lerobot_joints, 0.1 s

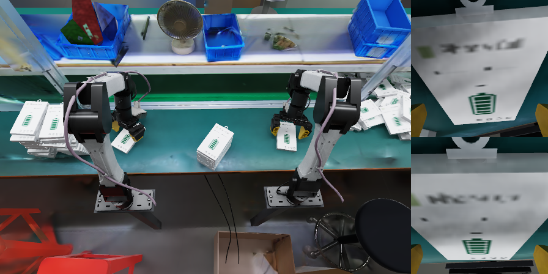R joints -6 116 76 -78 -1 4, 249 -330 28, -46 7 -88, -18 -98 1, 93. L joints 0 111 72 -71 -8 31, 263 333 32, -33 14 -93, -53 -84 6, 93. Camera -194 40 843, 47 -3 -88, -3 -100 2
{"right_j1.pos": -6.0, "right_j2.pos": 116.2, "right_j3.pos": 76.1, "right_j4.pos": -77.9, "right_j5.pos": -1.3, "right_j6.pos": 4.3, "right_grip.pos": 99, "left_j1.pos": -0.2, "left_j2.pos": 110.7, "left_j3.pos": 72.4, "left_j4.pos": -71.4, "left_j5.pos": -7.7, "left_j6.pos": 31.4, "left_grip.pos": 99}

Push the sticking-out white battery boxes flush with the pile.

{"right_j1.pos": -5.3, "right_j2.pos": 109.8, "right_j3.pos": 74.1, "right_j4.pos": -80.6, "right_j5.pos": -0.7, "right_j6.pos": 5.9, "right_grip.pos": 100, "left_j1.pos": 0.7, "left_j2.pos": 105.7, "left_j3.pos": 71.0, "left_j4.pos": -74.3, "left_j5.pos": -5.5, "left_j6.pos": 32.7, "left_grip.pos": 100}
